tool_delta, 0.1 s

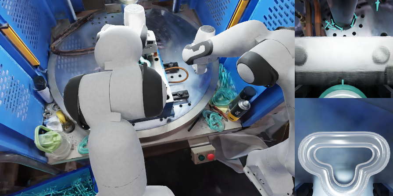R 291 907 728, 0 100 0, 12 0 -99, 77. L -52 733 642, -1 100 1, 98 0 18, 78. Camera 919, 0 88 48, 100 0 0

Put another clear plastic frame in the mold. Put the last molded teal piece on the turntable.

R501502499499500500501 L500500500500500500499
